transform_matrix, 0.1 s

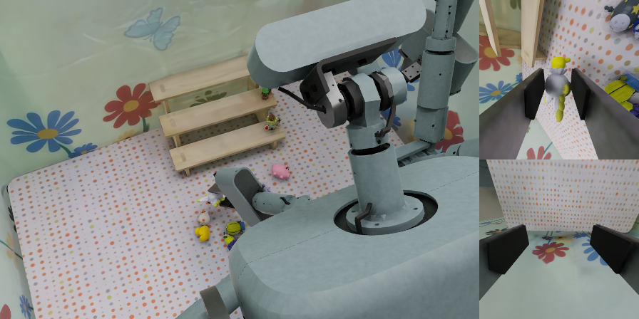R 400 -407 250, -3 -2 -100, 100 5 -4, 88. L 413 54 88, 61 28 -74, -66 -34 -67, 36. Camera -35 187 1004, 48 -20 -85, -37 -93 0
right matrix: -0.054 0.998 -0.035 0.400 0.998 0.054 -0.018 -0.407 -0.016 -0.036 -0.999 0.250; gripper: 0.088
left matrix: 0.440 -0.657 0.613 0.413 -0.898 -0.340 0.280 0.054 0.025 -0.673 -0.739 0.088; gripper: 0.036

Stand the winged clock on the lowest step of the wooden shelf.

right matrix: -0.055 0.998 -0.035 0.400 0.998 0.054 -0.017 -0.407 -0.015 -0.036 -0.999 0.250
left matrix: 0.324 -0.682 0.656 0.418 -0.945 -0.195 0.264 0.052 -0.052 -0.705 -0.707 0.092; gripper: 0.025
